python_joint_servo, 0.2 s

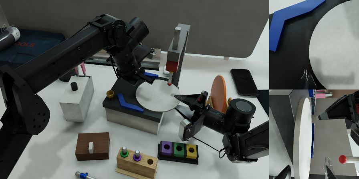R joints 6 117 51 63 -58 -95, 442 -113 113, 44 90 -6, 2 6 100, 38. L joints -30 138 147 -76 -2 -1, 477 34 137, 31 -16 -94, -47 -88 -1, 0. Camera -26 -71 606, 70 15 -70, 20 -98 0
right.servo_j([0.112, 2.044, 0.886, 1.094, -1.008, -1.659])
right.gripper.move(0.038)
left.servo_j([-0.530, 2.414, 2.571, -1.326, -0.035, -0.016])
left.gripper.move(0.000)

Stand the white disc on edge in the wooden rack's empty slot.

right.servo_j([0.132, 2.054, 0.905, 1.086, -0.984, -1.652])
right.gripper.move(0.037)
left.servo_j([-0.526, 2.409, 2.583, -1.327, -0.031, -0.020])
